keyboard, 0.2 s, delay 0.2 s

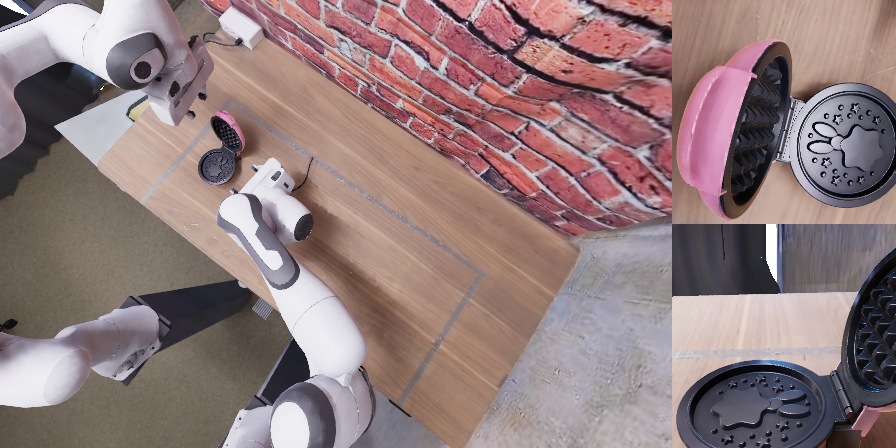R -268 782 241, -68 47 56, 64 1 77, 77. L -363 661 407, -10 98 -15, -33 -17 -93, 51. Camera 899, 0 99 14, 100 0 0

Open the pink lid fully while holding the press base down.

L> z2
